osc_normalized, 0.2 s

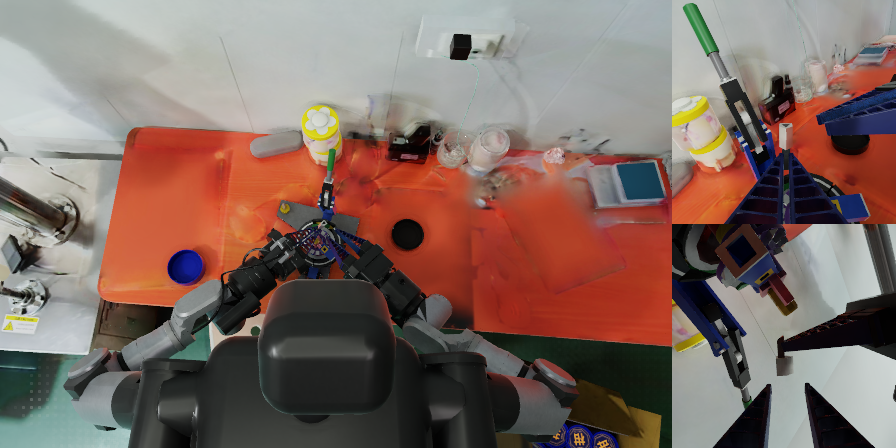R 340 -33 232, 69 72 -7, -64 65 40, 31. L 361 7 213, 66 -74 -14, -75 -64 -18, 7. Camera 41 -34 1244, 31 0 -95, -1 -100 0

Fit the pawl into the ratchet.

[0.032, 0.025, -0.003, 0.002, 0.000, -0.004, 0.43, 0.000, 0.000, 0.000, 0.000, 0.000, 0.000, 1.00]
